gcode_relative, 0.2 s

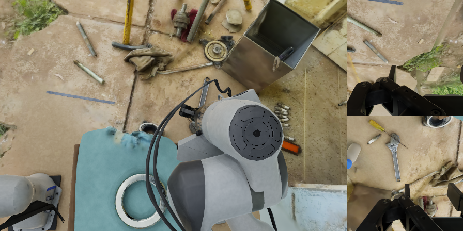R 192 -221 428, 32 -2 -95, 33 94 9, 56. L 348 411 388, 48 0 -88, 2 100 1, 88. Camera 27 -78 1029, 27 -11 -96, -3 -99 11

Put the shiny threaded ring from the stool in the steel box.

T1 G91 G1 X-15.3 Y8.1 Z9.8 A1.0 B0.8 C-1.4 S56.3
